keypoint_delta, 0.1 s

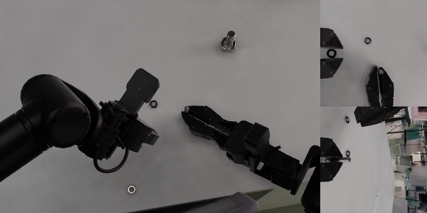R 67 1004 335, -78 28 55, 58 0 82, 9. L -34 966 284, 19 95 25, 80 0 -60, 18. Camera 1033, 0 94 33, 100 0 0

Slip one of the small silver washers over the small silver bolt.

R500500500506500508495500493 L529491511500497509511497502
